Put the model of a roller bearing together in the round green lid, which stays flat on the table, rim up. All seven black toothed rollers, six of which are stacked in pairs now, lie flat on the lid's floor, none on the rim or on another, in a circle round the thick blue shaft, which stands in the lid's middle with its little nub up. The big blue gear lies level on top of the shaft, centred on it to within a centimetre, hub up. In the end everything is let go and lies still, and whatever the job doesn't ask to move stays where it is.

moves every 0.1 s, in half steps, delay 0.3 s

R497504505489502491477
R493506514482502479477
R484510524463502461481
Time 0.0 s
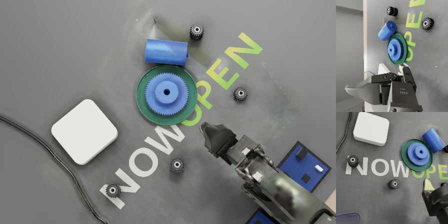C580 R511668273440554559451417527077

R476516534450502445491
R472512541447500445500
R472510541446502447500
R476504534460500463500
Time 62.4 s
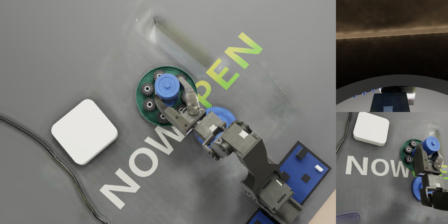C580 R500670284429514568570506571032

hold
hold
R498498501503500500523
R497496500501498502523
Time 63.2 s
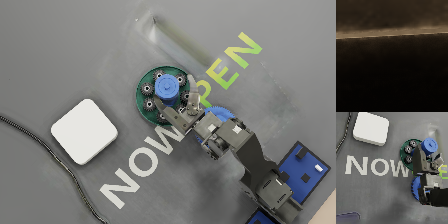C580 R500670284428512568569506572048

R540512479450508443500
R541514480441508432500
R540512481433510429500
R540516481427512428500
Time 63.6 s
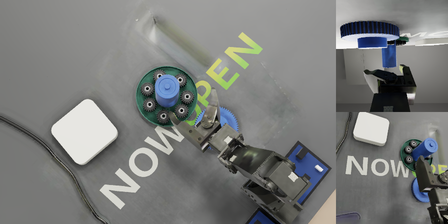C580 R506670278433541562570505572053

R531512487441510445500
R524512487453510458500
R515508493469508474500
R509504498484504488500
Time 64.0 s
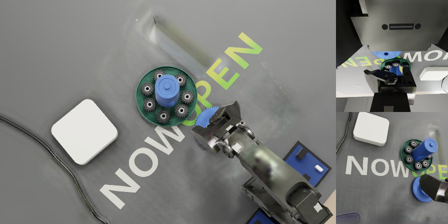C580 R515673273473591530575501566053

R506502498492502494500
R504502499
hold
hold
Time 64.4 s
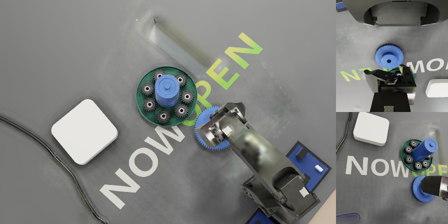C580 R517674272489599513578500563053

hold
hold
R502512496496502498492
R499522496497500500492
R499520496499500498485
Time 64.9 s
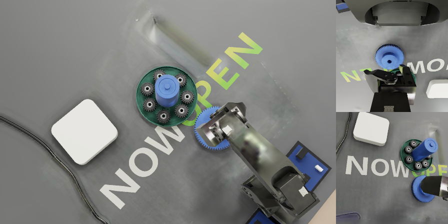C580 R517674272490599512578500563053

R503516495499500498485
R504510499500504500485
R508504501499510498485
R504498502500508500485
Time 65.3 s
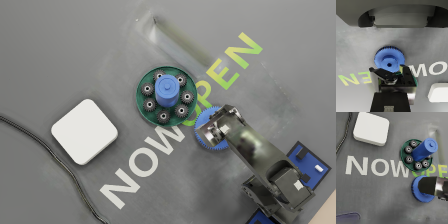C580 R517677272490599512578500563043

R500496503501504502485
R498490501503502503485
R498484501501500502492
R498478501501500502492
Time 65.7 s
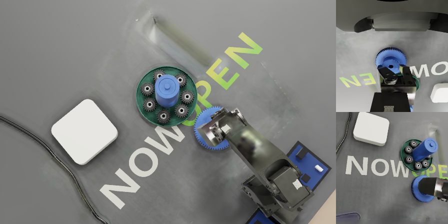C580 R518678272490599513580500561031

R495472504507502505492
R497484503505502503490
R498492504
R497496503
